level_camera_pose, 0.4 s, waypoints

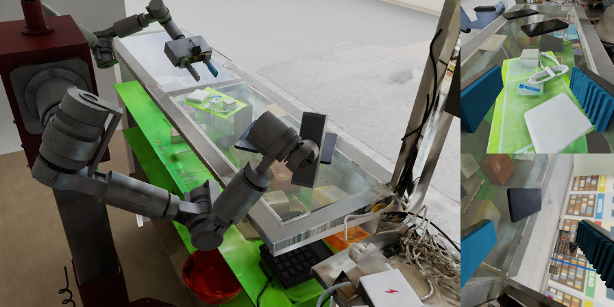R 197 487 817, 29 43 86, 15 -90 40, 73. L -83 517 1326, 52 43 -74, -81 -1 -58, 62. Camera 841, 0 53 85, 100 0 0
R549622454529543586515410540073 L479629581552543426419499442062

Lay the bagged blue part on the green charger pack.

R550622454529543586515410540074 L469618591553556436423500436062
